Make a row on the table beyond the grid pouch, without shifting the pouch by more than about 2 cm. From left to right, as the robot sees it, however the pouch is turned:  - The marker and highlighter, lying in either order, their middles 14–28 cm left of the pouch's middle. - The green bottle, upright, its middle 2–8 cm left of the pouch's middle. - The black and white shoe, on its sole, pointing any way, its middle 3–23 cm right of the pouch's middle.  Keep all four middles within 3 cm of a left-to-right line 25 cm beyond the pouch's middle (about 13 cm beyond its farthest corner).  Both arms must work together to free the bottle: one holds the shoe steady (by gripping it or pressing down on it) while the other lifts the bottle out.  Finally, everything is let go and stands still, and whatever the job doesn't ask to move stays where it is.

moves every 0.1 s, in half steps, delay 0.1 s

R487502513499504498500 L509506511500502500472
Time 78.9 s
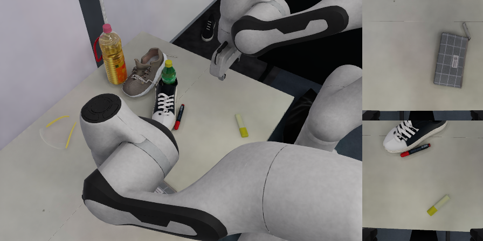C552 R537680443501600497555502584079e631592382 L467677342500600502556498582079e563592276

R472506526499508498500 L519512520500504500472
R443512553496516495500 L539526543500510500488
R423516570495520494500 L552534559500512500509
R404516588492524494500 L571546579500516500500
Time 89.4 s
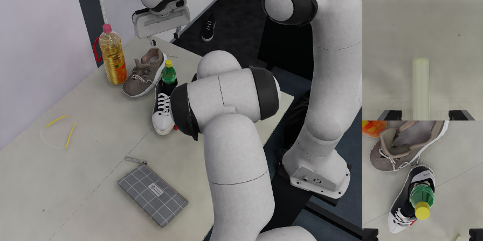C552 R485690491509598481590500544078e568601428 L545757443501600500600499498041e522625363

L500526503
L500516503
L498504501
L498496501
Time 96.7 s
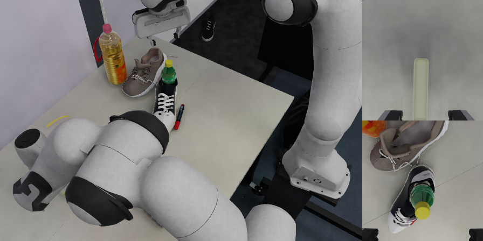C552 R485690491509598481590500544078e568601428 L399749380501600501551499586040e475625328

L594434581507440486500
L608456592507434484500
L605452592508434485500
L600442586508434485500
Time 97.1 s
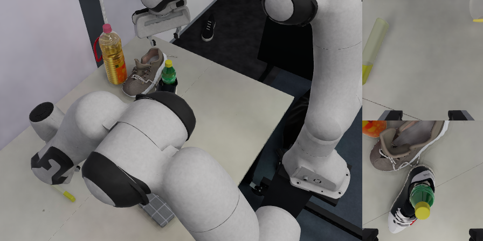C552 R485690491509598481590500544078e568601428 L418736397510599508511491599040e485615331

L600444586506434485500
L603448589507434484500
L601448590508434485500
L600454588508434485500
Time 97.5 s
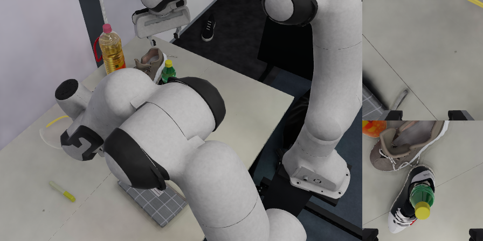C552 R485690491509598481590500544078e568601428 L439725415514597519461488591040e496608334

L603460592507434486500
L602474597508432485500
L602482597508432485500
L599498597508434485500
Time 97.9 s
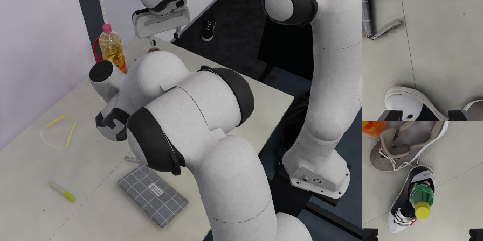C552 R485690491509598481590500544078e568601428 L460718435512594532421490560040e506606339

L595506601507432486500
L584514594505440488500
L572516583505450491500
L543510555504464492500
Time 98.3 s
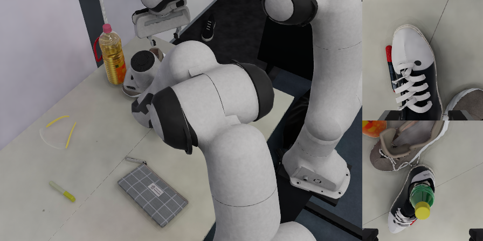C552 R485690491509598481590500544078e568601428 L479720455505591540402497518040e515610348

L527504535503476495500
L509498514502490496500
L501494504
hold
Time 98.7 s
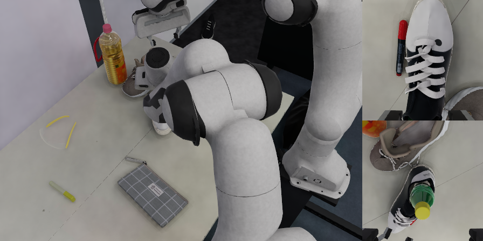C552 R485690491509598481590500544078e568601428 L485722462502591542400500503040e519613353

hold
hold
hold
hold
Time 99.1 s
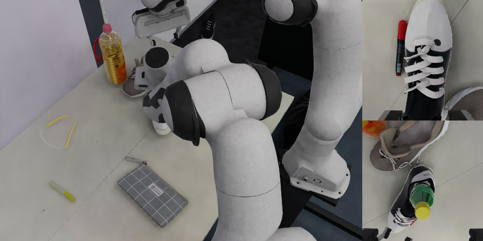C552 R485690491509598481590500544078e568601428 L484721462502591542400501504040e519613353

hold
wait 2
R503520495500500500478 L498518507500498500539
R504542489500500500478 L496536517500498500539
R507576481500500500489 L494558531501498502526
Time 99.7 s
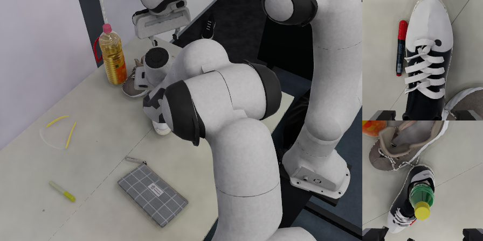C552 R486694490509598481590500544046e567601428 L484724462502591542400501503073e518616355

R508594475500500500510 L495568538501498502505
R509584480 L496556532
R506566485 L498542525
R504540492 L501528520
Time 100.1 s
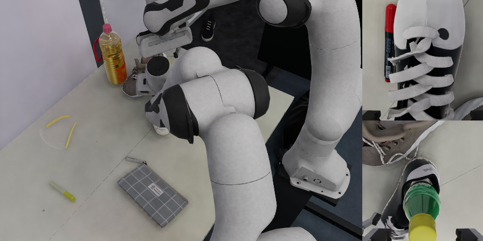C552 R488709487510598481590499545055e565603429 L484735468501591542400500502078e517624361

R502532493 L501528517
R499518496 L499520511
R497506497 L498506507
hold
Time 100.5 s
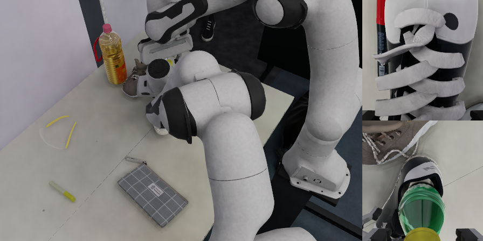C552 R488715486510598481590500545055e564605430 L484740470501591543400500502078e516629364

hold
hold
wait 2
R502500499500500500494 L500502500500500500494
R502500499500500500494 L500502500500500500494
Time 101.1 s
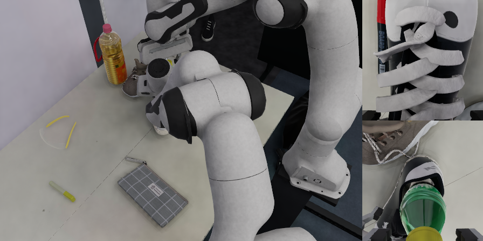C552 R488715486510598481590500545053e564604430 L484740470501591543400501502073e516629364

R500500500500500500487 L500500500500500500487
R500500500500500500487 L497500500500500500487
R501500502500500500487 L500500500500500500494
R501502502500500500487 L498500501500500500487
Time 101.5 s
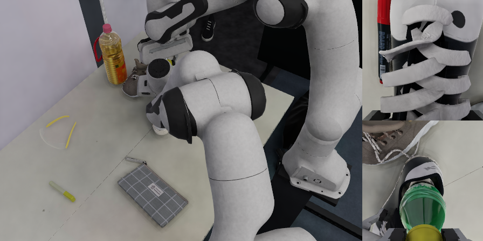C552 R488715485509598481590500544029e564604430 L484740470501591542400500502061e517629364

R501502502500500500494 L498500501500500500494
R501502502500500500487 L498500501500500500494
R501484502500500500494 L498500501500500500494
R501468502500500500494 L498500501500500500504
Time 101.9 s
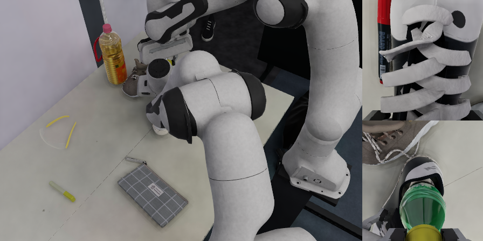C552 R488715485509598481590500544028e564604430 L484740470501591542400501502061e517629364

R501438502500500500494
R500420500500500500504
R500406500
R500404500
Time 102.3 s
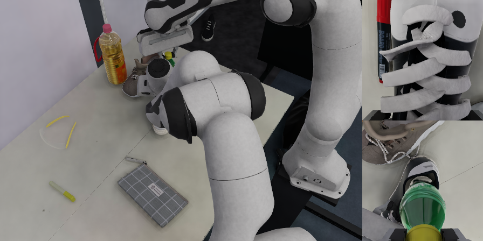C552 R488703486509598481590501544028e568601427 L484740470501591542400501502061e516629364

R499408498
R499416498
R499442498
R497460500
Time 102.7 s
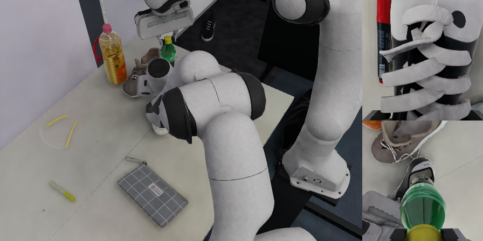C552 R488686486509598481590501544028e572597424 L484740470501591542400501502061e516629364

R497482500
R497492500
R499496498
R499496498
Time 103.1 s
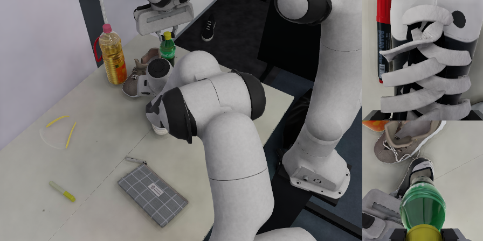C552 R488683486509598481590500544028e573597423 L484740470501591542400501502061e516629364

R499496498
R500496500
hold
hold
hold
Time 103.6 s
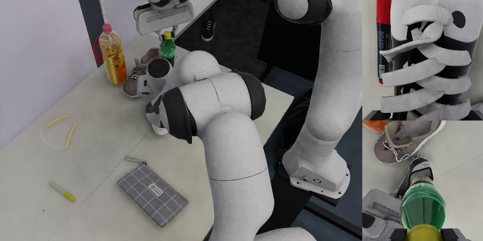C552 R488682486509598481590500544028e573597424 L484740470501591542400500502061e516628363

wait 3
R507500512 L495482494500502500500
R516500526 L488466489
R527500542 L463464465500522500500
R531500550 L444476448500540500500
R530502551 L416496434500552497500
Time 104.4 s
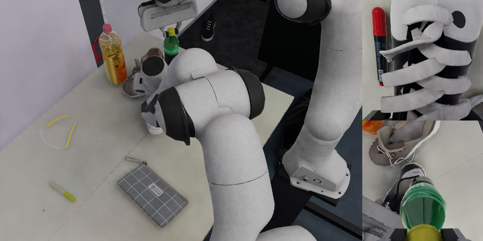C552 R492682491509598481590500544028e574597425 L479735465505591541401499513061e513624359

R528502549 L408496436502560499500
R522502536 L412492451502554496500
R516500528 L407492458502544496500
R505500512 L408496465502536499500
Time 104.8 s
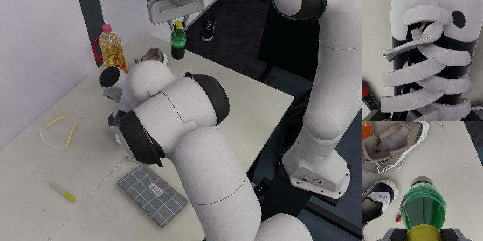C552 R498682500509598481590500544028e574598427 L459735451521591536413500550061e496623350

R498502504 L412498469502532499500
L435494481502522499500
L457494492500514497500
L485496504502506499500
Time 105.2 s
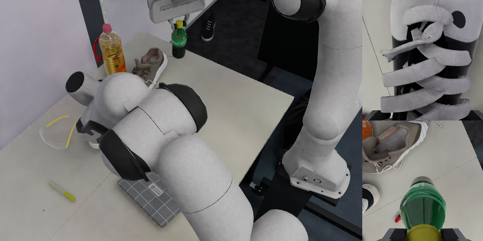C552 R498682501509598481590500544028e574598428 L443735443528591531425500566061e487626346

L499496508
L502496506
L502494506
L502494506
L501494507
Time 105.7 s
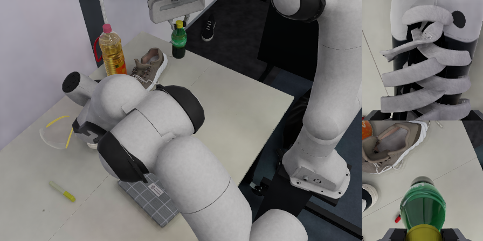C552 R498682501509598481590500544028e574598428 L442735443529591531426501568061e486628346

L501496504
hold
hold
L498510501
L498522501
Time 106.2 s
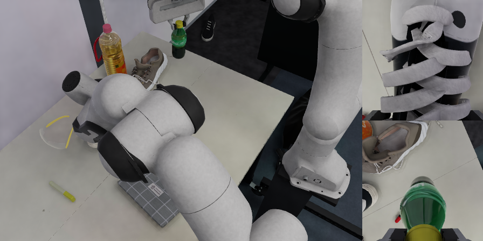C552 R498682501509598481590500544028e574598428 L442735444529591531426500568061e486628346

L500528503
L500524503
L500508503
hold
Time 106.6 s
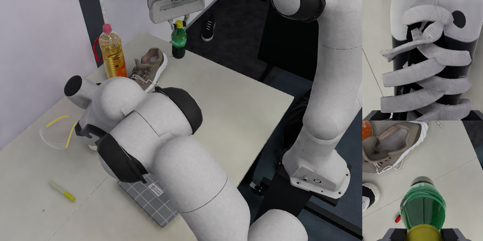C552 R498682501509598481590500544028e574598428 L442739444529590531426501568061e486630347

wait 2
L500500500500500500518
L500500500500500500518
L500500500500500500515
L503504497
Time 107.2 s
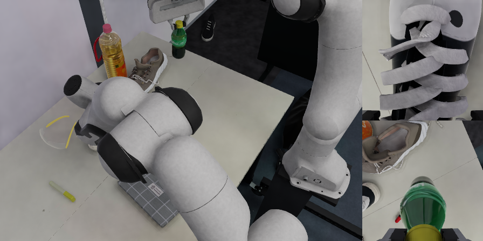C552 R498682501509598481590500544028e574598428 L442739444529590531426500568079e486630347

L495484491
L488462486
L480424473
L478402464
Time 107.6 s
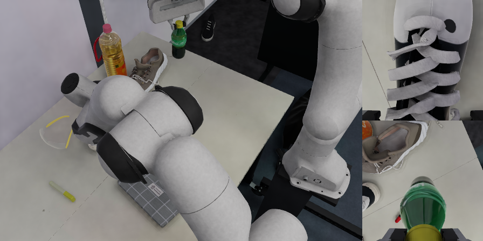C552 R498682501509598481590500544028e574598428 L440734443529590532426500567078e487627345

L534422487491488505500
L594454516481476508500
L642496545474472516500
L633506547474470516500
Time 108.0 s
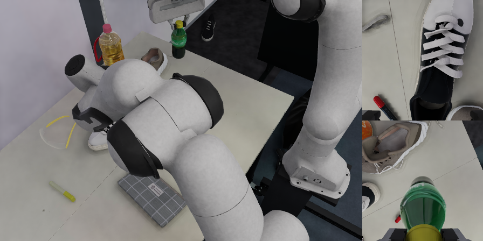C552 R498682501509598481590500544028e574598428 L451720443523594527419503559078e496616343

L611518543476468515500
L609526547476468512500
L613538557477472514500
L608544561477474514500
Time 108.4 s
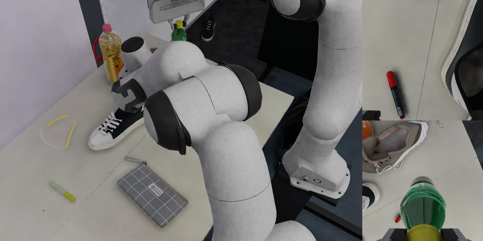C552 R498682501509598481590500544028e574598428 L477724453510599514408504539078e512615352

L587544558482476513500
L574540551485480510500
L545528535490486506500
L528520524491490505500
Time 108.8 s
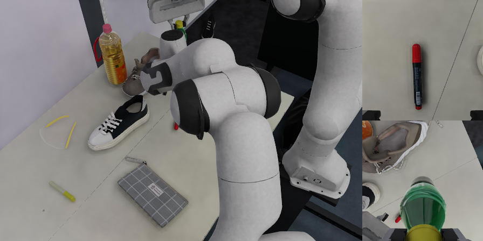C552 R498682501509598481590500544028e574598428 L497733464501600502403501523078e523623362

L506506510497496503500
hold
hold
hold
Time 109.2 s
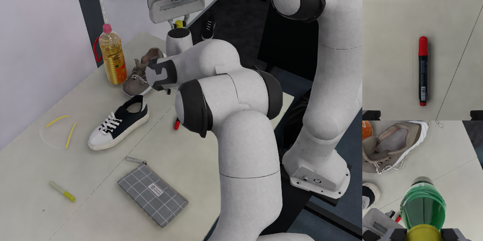C552 R498682501509598481590500544028e574598428 L498734466500600500402500521078e524626364

hold
hold
L497522497498496501494
L496542495500492500494
L493578495500488500487
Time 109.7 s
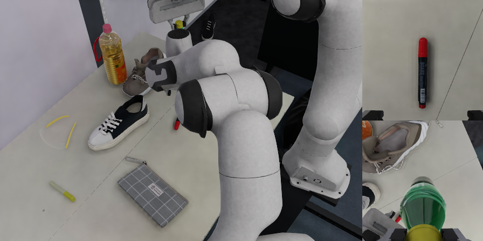C552 R498682501509598481590500544028e574598428 L498736465500600500402500520070e524628365

L493594498500486500487
L494584499500492500494
L498564504502498499495
L501538504502500499487
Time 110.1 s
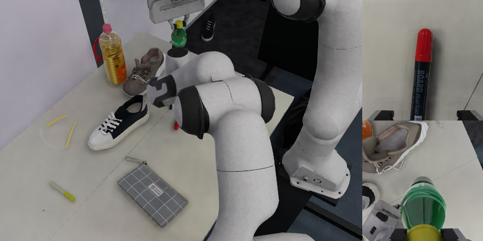C552 R498682501509598481590500544028e574598428 L497754464500600500401500513054e524637369

L500532503500500500490
L498520504500500500510
L500508503
L500498503
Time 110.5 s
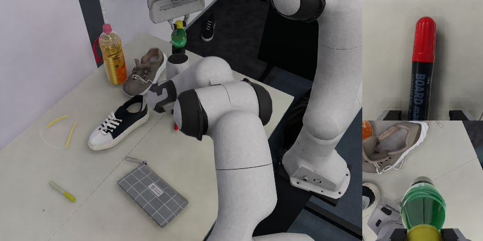C552 R498682501509598481590500544028e574598428 L497759464500600500401500513041e523641371

hold
hold
hold
L506502501500510500495
L510504499500518500495
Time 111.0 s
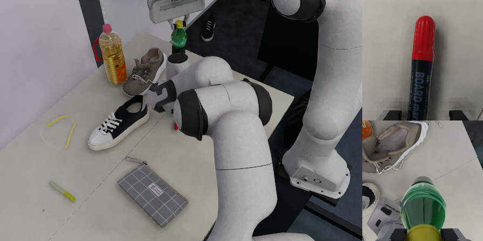C552 R498682501509598481590500544028e574598428 L497759464500600500401500516039e523641371

L508504501500512500490
L500502500500504500490
L497500500500500500490
L500500500500500500491
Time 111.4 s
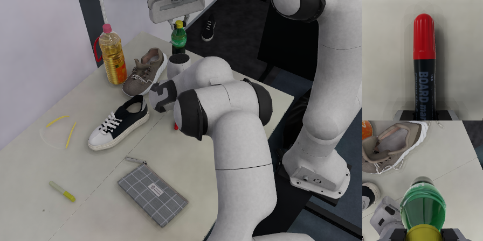C552 R498682501509598481590500544028e574598428 L498759464500600500402500521018e523641371

L501500502500500500495
L500500500500500500492
L500500500500500500495
L500500500500500500495
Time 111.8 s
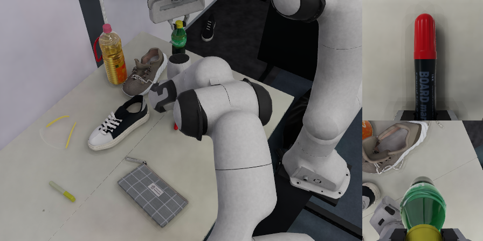C552 R498682501509598481590500544028e574598428 L498759464500600500402500521017e523640371

L500478500500500500505
R500498500 L500454500
R500500500 L487414485500504500500
L473394471500510500500
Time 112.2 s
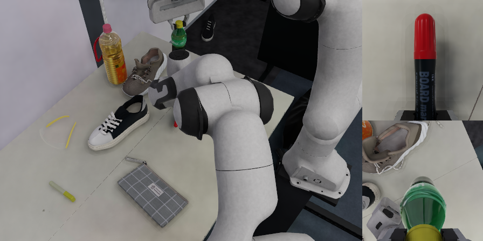C552 R498682501509598481590500544028e574598428 L498751464500600500402500522017e522634367

R491500486 L439406436500530500500
R479500475 L415430414500548500500
R456500448 L400460399500558500500
R441500429 L401468400502564499500
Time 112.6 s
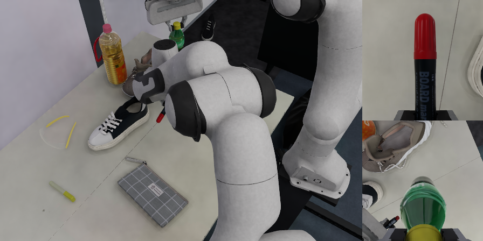C552 R495682498509598481590500545028e573598427 L484735451500600500411500546017e518620359

R424498409 L404480400500562497500
R418498402 L403488399502556499500
R415498399 L397500398502550499500
R414500400 L401504400502546499500
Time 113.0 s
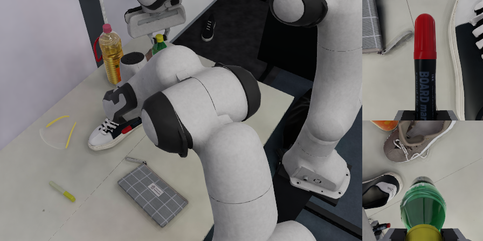C552 R479682479509598481589500545028e569598423 L462732430500600500439500579017e508612347

R412502404 L402508402502544499500
R412500404 L401510403501544502500
R412500404 L402514402500548500500
R412498401 L401516403502550499500
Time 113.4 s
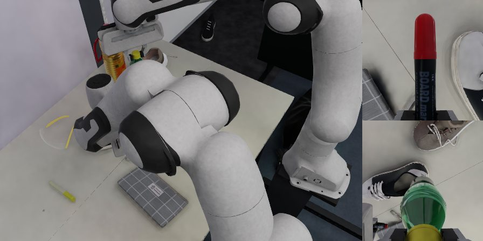C552 R459682455509598481590501545028e561602419 L439734407500600499474501596017e498610337

R412500401 L398516403502550499500
R412498401 L398518403502552499500
R412504404 L401516406502552499500
R412510404 L396516407502550499500
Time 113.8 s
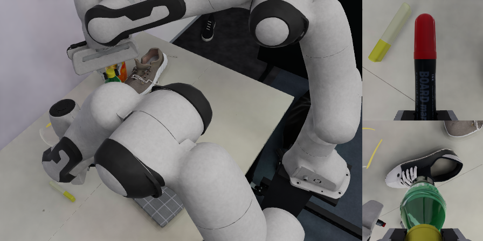C552 R443683436508598481590501544028e552608416 L420737389500600500507500600017e489611330

R416534409 L396516404500552500500
R418550412 L398518406500552500500
R426574421 L411544418502546499500
R430586428 L423568429502542499500
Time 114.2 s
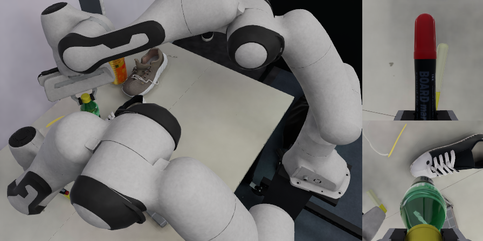C552 R426691416509598481590501544028e539622412 L399740368500600500543500590017e478617322

R443598444 L456584463502524499500
R449604451 L480576488500506500500
R470592470 L498548507
R483578486 L497534503
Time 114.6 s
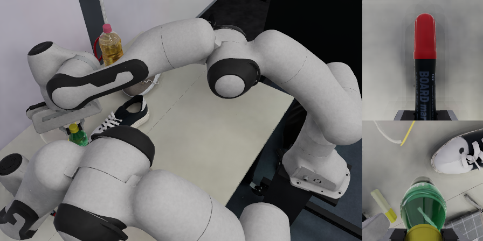C552 R415712404509598481590500544028e529639408 L391756361501600500555499583017e469628319

R494548499 L496514498
R497532503 L497506497
R499522498
R499524498
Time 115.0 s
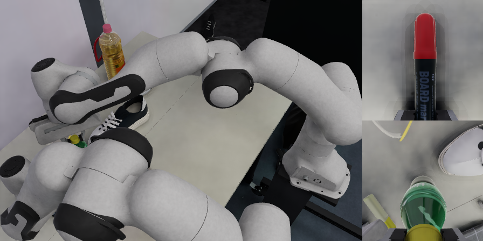C552 R414723404509598481590500544028e527647407 L390759361501600500555500583017e468631320

R499516498
R498506501
R498496501
hold
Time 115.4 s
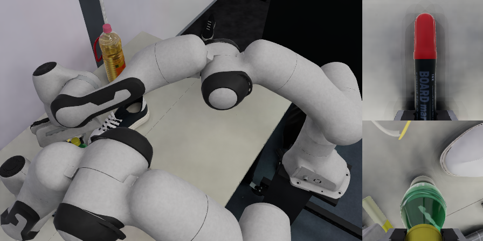C552 R414725403509598481590501544028e526648407 L390759361501600500555500583017e468631320

hold
hold
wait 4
R502498499500500500528 L500500500500500500526
R502500499500500500528 L500500500500500500526
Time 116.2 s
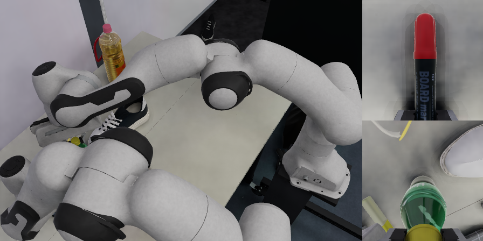C552 R414725403509598481590500544035e526648407 L390759361501600500555500583023e468630320

R500500500500500500521 L500480500500500500519
R500506500 L500462500
R498484504 L503426497
R494460508 L506406498
